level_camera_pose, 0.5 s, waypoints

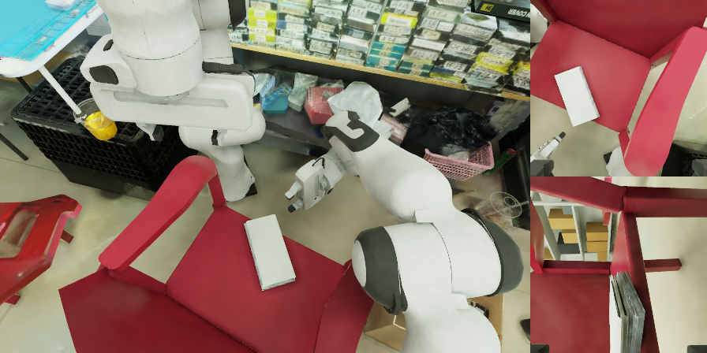R 80 717 380, -75 15 -64, 15 99 6, 78. L -115 332 289, -2 100 -2, -100 -1 8, 78. Camera 997, 1 84 54, 100 -1 0
R520679345425515436515599506078 L471583322498600498400499508078

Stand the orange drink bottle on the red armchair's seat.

R518680345424509436507600506078 L470580324500600500400500500078
